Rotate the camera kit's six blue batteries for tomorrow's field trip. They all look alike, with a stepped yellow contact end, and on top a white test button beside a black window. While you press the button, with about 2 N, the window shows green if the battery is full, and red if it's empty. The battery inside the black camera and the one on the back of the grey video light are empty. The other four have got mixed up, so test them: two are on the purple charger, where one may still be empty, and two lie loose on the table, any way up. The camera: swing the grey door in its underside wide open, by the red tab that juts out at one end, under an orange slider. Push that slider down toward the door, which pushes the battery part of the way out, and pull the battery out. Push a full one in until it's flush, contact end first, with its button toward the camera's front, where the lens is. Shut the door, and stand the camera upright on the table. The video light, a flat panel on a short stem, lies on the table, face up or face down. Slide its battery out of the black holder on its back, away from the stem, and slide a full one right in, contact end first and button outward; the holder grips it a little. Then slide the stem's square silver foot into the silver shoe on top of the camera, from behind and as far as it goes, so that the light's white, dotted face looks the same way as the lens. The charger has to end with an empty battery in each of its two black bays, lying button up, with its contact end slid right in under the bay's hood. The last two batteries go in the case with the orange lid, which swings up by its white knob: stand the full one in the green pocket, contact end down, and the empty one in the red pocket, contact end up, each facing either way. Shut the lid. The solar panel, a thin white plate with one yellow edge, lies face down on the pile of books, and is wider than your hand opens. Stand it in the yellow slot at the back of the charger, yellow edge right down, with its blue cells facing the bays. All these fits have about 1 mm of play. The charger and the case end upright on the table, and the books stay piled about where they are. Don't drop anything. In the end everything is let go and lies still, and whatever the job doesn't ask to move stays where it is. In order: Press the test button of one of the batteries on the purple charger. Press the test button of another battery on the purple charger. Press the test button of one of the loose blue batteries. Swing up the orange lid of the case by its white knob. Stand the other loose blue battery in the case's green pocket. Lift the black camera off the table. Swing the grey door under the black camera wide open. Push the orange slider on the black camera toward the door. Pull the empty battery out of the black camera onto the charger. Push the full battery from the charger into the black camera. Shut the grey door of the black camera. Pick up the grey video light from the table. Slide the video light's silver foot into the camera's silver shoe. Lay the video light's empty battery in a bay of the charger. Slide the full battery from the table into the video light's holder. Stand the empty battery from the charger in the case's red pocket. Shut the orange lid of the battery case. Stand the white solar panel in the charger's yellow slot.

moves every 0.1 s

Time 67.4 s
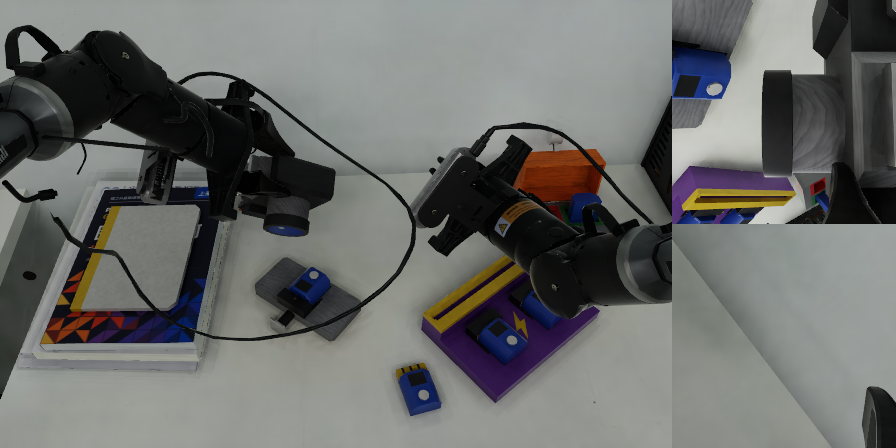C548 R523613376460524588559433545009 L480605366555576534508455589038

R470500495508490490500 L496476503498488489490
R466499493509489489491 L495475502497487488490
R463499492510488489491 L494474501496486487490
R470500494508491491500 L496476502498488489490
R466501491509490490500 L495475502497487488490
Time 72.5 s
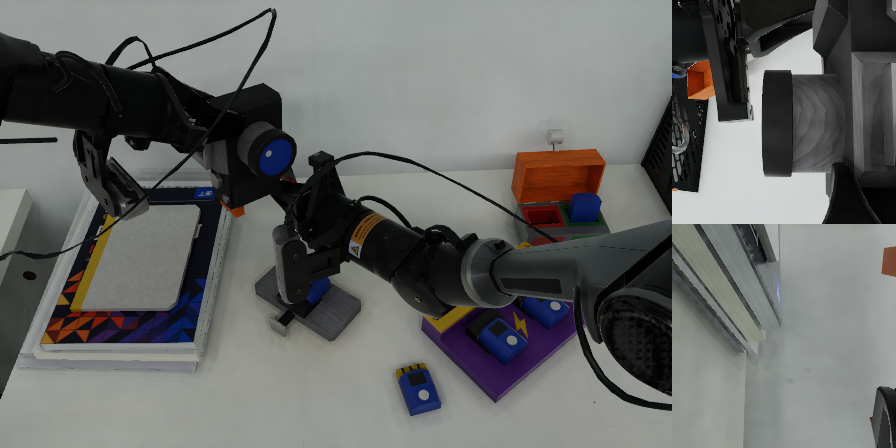C548 R476616373429514569501402521000 L468586366564556552435504576038

R526495522
R525491522
R524488521
R523484520
R523479519
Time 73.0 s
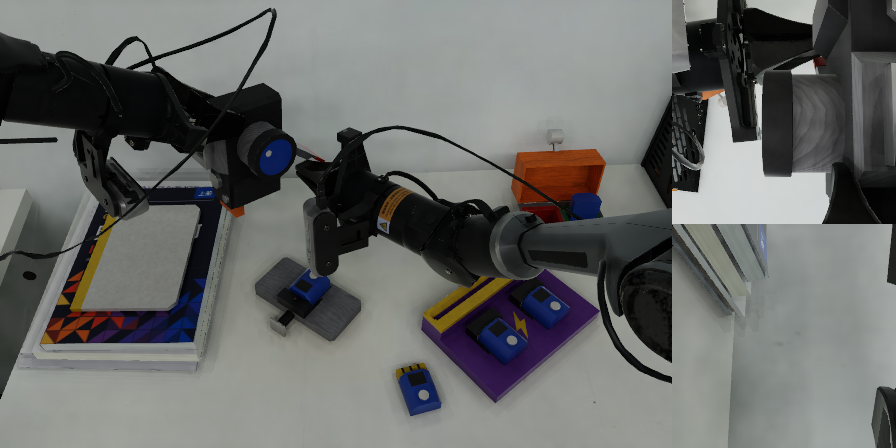C548 R483614379428515568501402522000 L468586366564556552435504576038

R521474517
R519470515
R516467513
R515466512
R512465509
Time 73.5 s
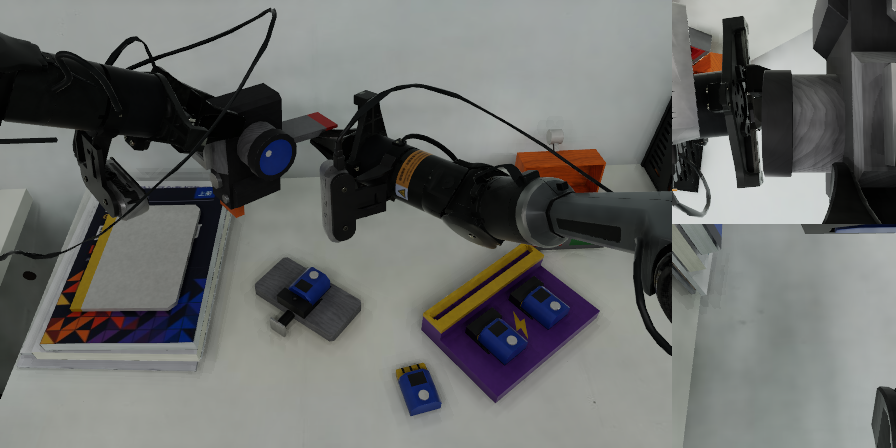C548 R488606383428515568501403522000 L468586366564556552435504576038

R510464507
R506463504
R503462502
R503470501
R503480501
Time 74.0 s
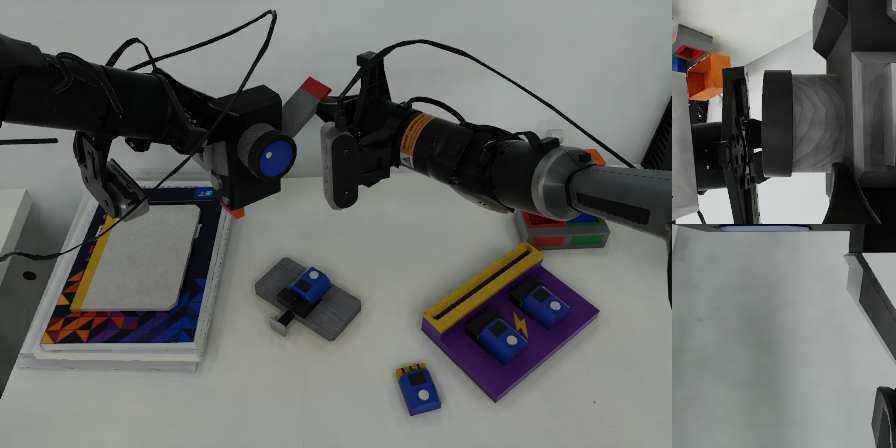C548 R489595385429515569501403522000 L468586366564557552435505576038

R513487495
R521489488
R527489481
R531490480
R518497475
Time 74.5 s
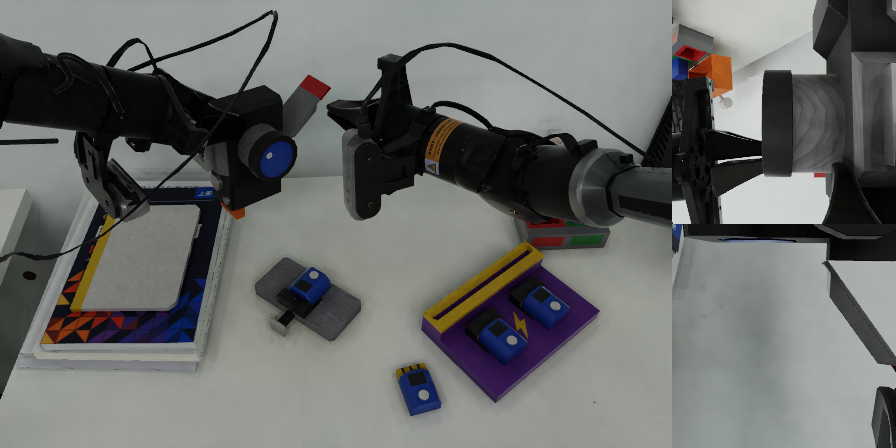C548 R495593378428515568500402522000 L468586366564557552435505576038

R504503469499501501500
R498503475
R491506472498500501500
R488507469498500501500
R488508467498500501500
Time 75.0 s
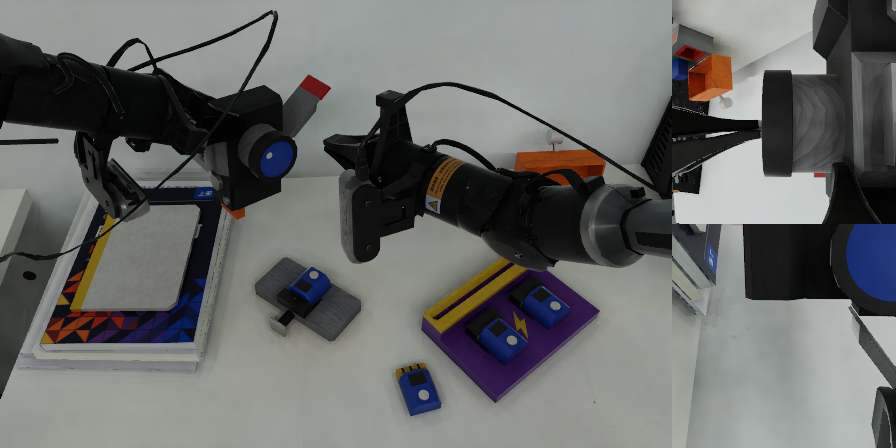C548 R493596367428517567500403524000 L468586366564557552435505576038

R484511468
R481512470
R481512474500501501500
R476515480
R472518485501502500500
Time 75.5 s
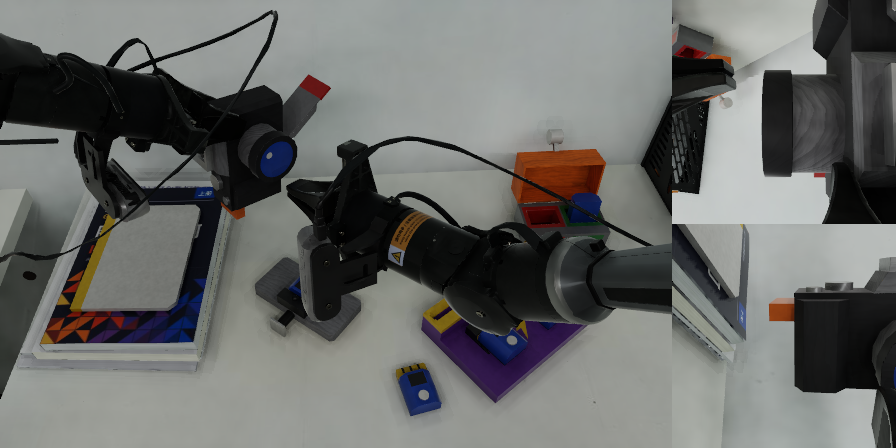C548 R483600355427516566501403525000 L468586366564557552435505576038

R471522489501503500500
R469522494502503500500
R468518499502504500500
R472515502502504500500
R476511506502503500500
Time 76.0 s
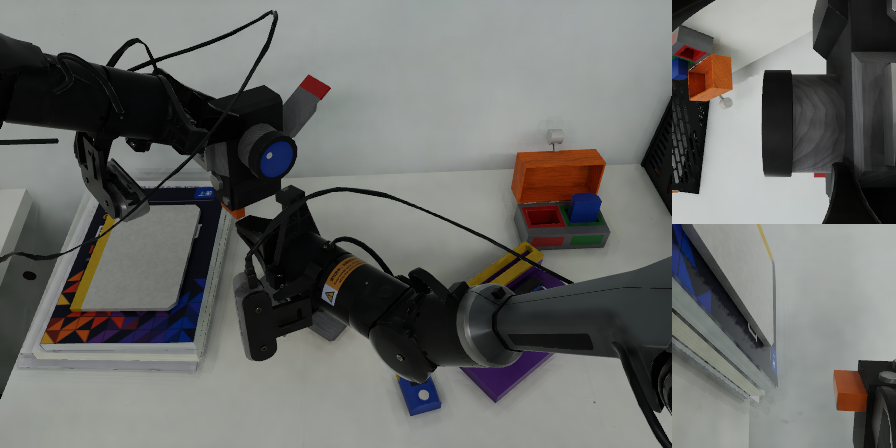C548 R468610351428515568501403522000 L468586366564557552435505576038

R481509509
R485507510
R490506508
R493507508
R494506508
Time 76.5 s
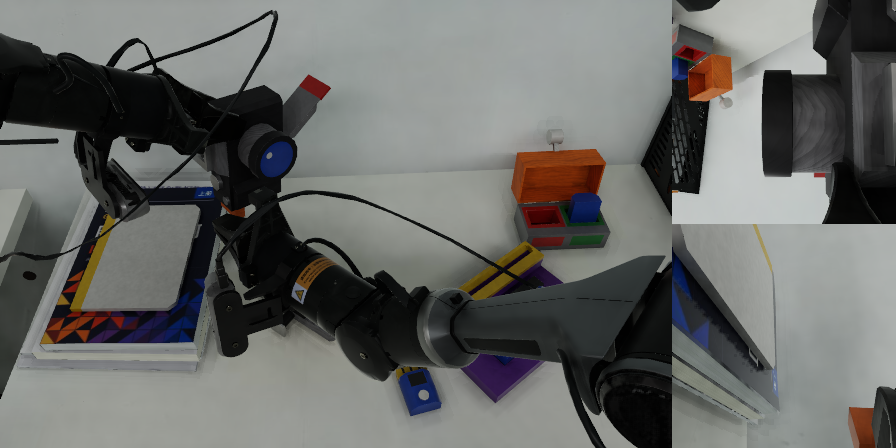C548 R462611355428513569502402520000 L468586366564557552435505576038

R495505508
R496505508
R496505508
R496505509499502499500
R498505508
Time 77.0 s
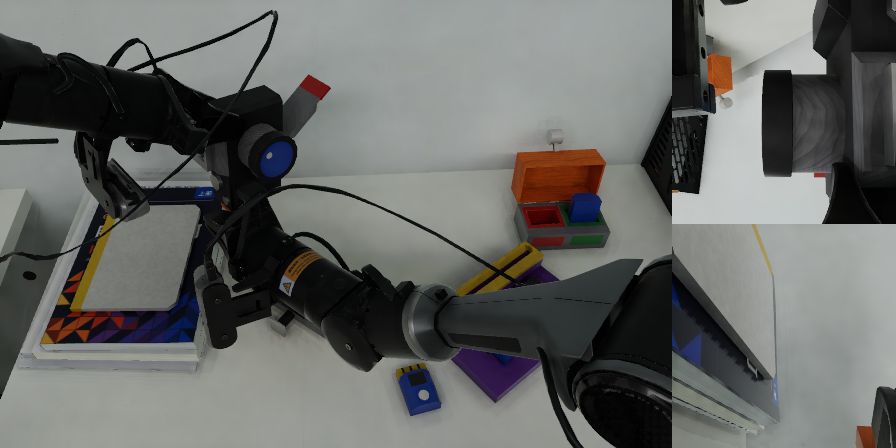C548 R459612357429512569502402520000 L468586366564557552435505576038

R500504506
R502504503
R502504502
R502503502
R502503502
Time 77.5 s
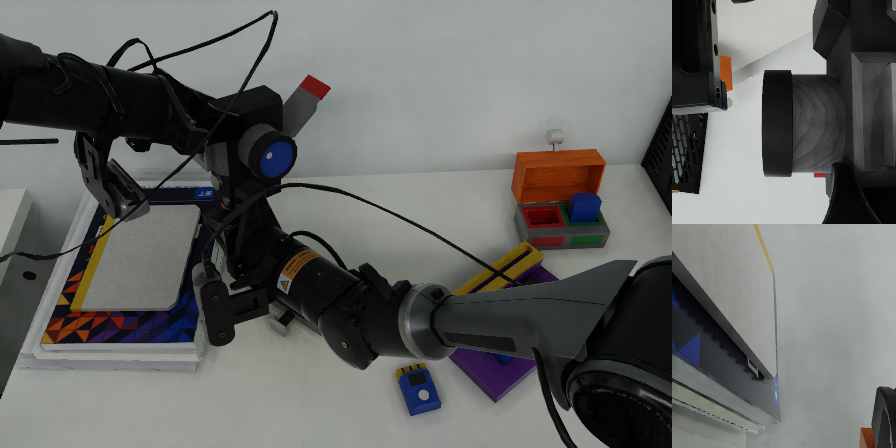C548 R459612358429513569502402521000 L468586366564557552435505576038

R502503502
R501501501
hold
hold
hold
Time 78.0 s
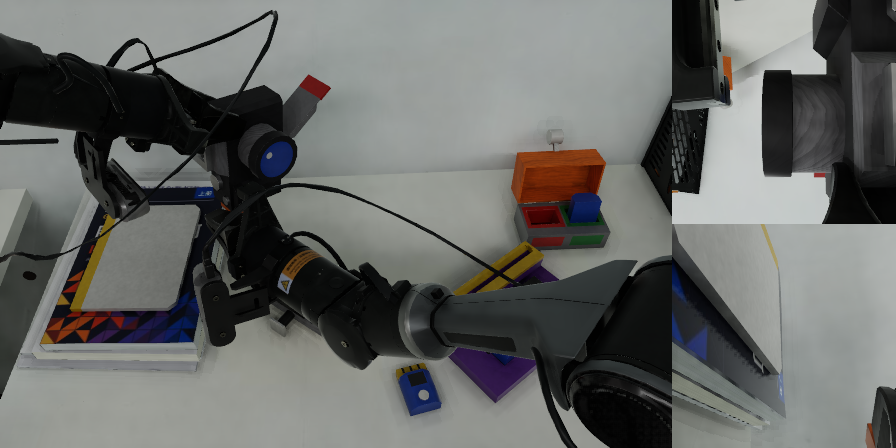C548 R459613358430514570502402521000 L468586366564557552435505576038

hold
R505500505
R509501509500499499500
R513502512
R516503514
R519503516
R520504516
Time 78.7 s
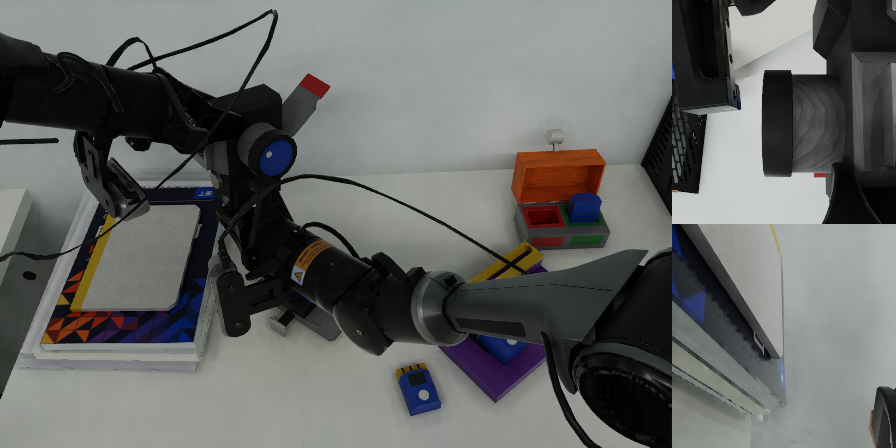C548 R462614361429515568500402522000 L468586366564557552435504576038

R517503513
R513502509
R508501506
R506501504
R507501504
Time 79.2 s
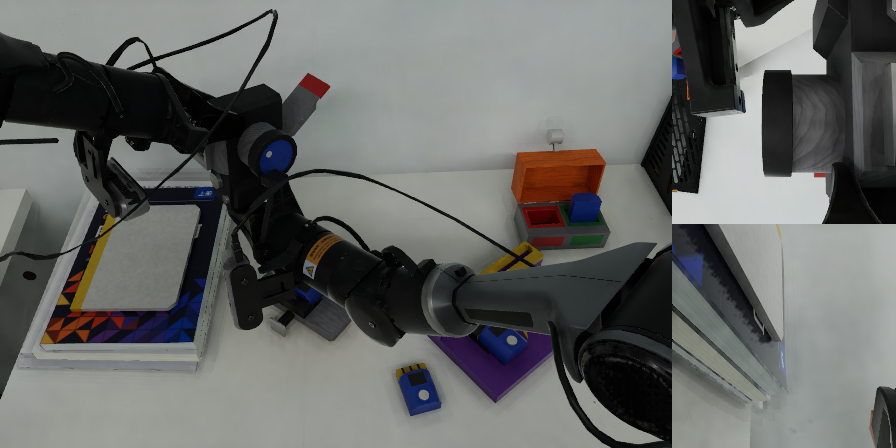C548 R464614363429515568500402522000 L468586366564557552435504576038

R507501504
R502505501
R497509497
R493513493
R490517490
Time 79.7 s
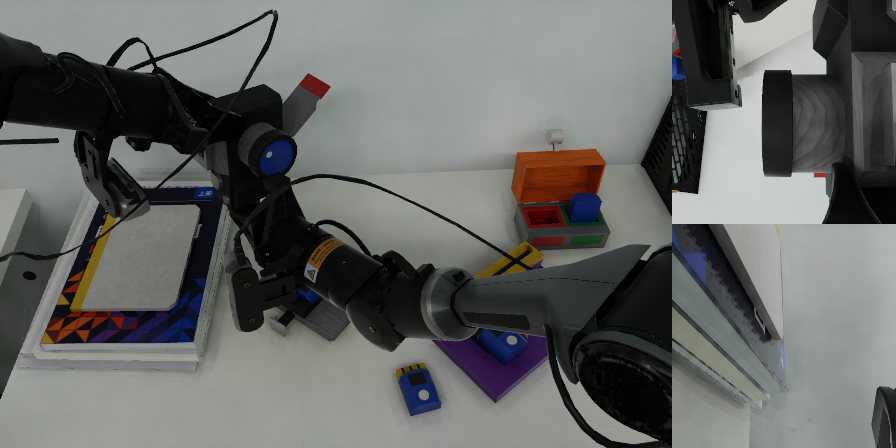C548 R465615363429513569502402520000 L468586366564557552435504576038

R504512485498500498500
R520504481497499497500
R525498479498498497500
R529487479499498498514
R530483477499497499507
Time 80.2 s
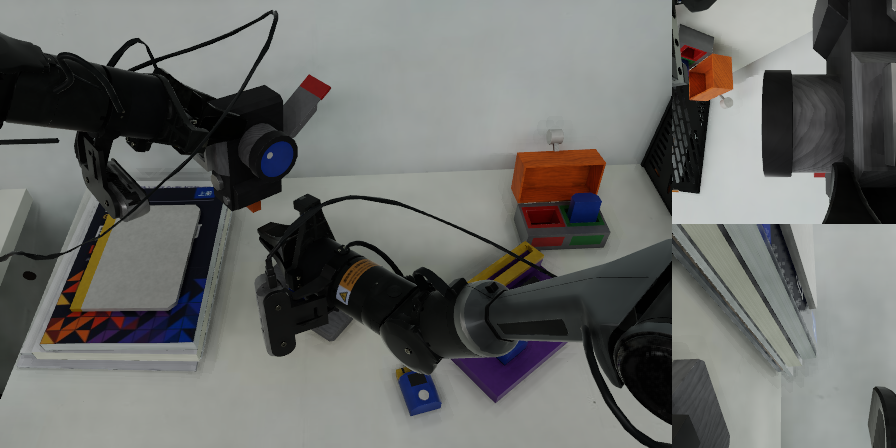C548 R475619357430520569497403526006 L468586366564557552435505576038

R532485474498497499500
R520489481
R520489481500497500511
R524488478500496500511
R528487476499496500507
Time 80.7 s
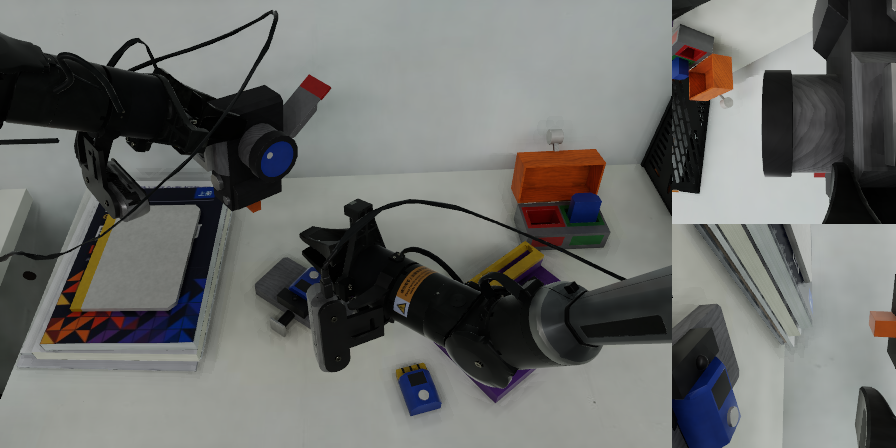C548 R487615349429523567496404529015 L468586366564557552435505576038

R522482487501494503527
R515478498503492506526
R502478514506492507516
R491479524507492507500
R483481528508493506500
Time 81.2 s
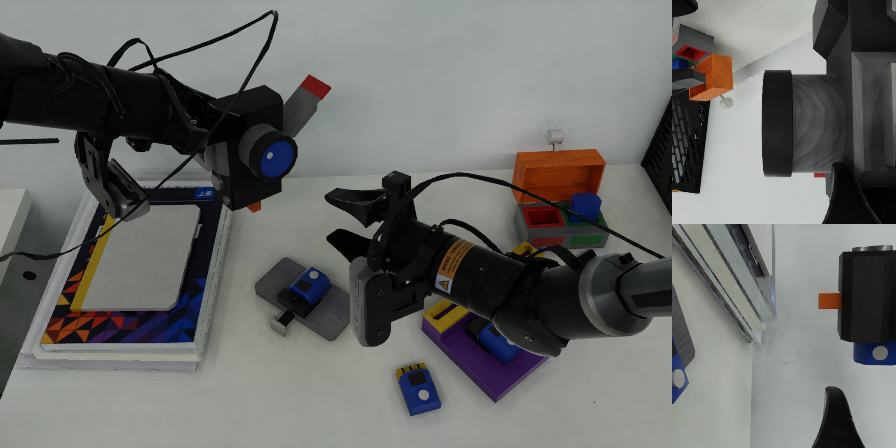C548 R492608354423514563502403524044 L468586366564557552435505576038

R485490518505495504500
R487495515504495503500
R487497514504496502500
R488496516504497502500
R489496513504497501500
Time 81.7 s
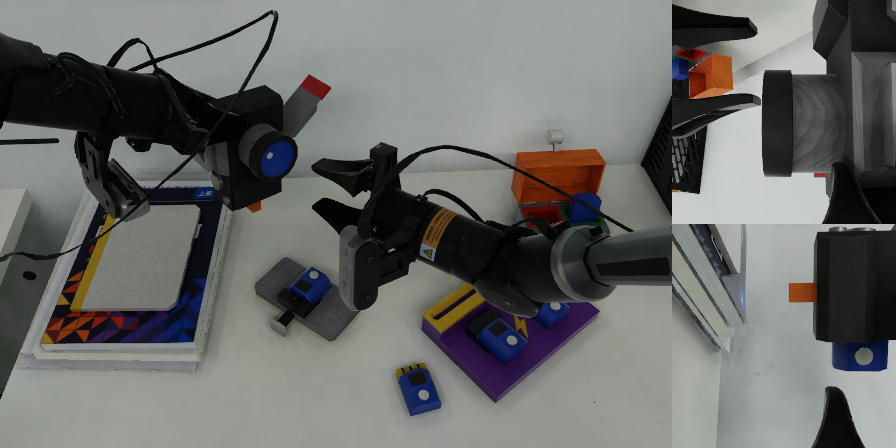C548 R488606363421507560505402519044 L468586366564557552435505576038

R490497509503497501500
R491497507503497501500
R491498506502498501500
R491497506502498501500
R491497505502498501500
